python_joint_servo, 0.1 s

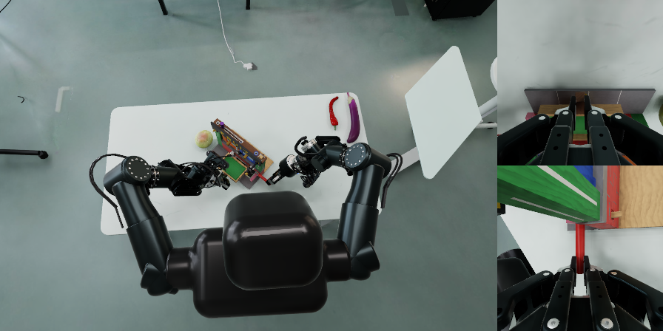R joints 91 -18 -45 74 123 -24 -29, 312 -83 75, -16 53 -83, 62 -61 -50, 12. L joints -94 22 40 -99 59 -9 17, 345 108 78, 27 -28 -92, 71 71 -1, 12. Camera 9 17 1214, 31 -1 -95, -7 -100 -1
right.servo_j([1.591, -0.316, -0.791, 1.298, 2.141, -0.421, -0.505])
right.gripper.move(0.012)
left.servo_j([-1.637, 0.376, 0.705, -1.732, 1.036, -0.162, 0.298])
left.gripper.move(0.012)

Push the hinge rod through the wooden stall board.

right.servo_j([1.587, -0.298, -0.785, 1.270, 2.146, -0.433, -0.513])
right.gripper.move(0.000)
left.gripper.move(0.000)
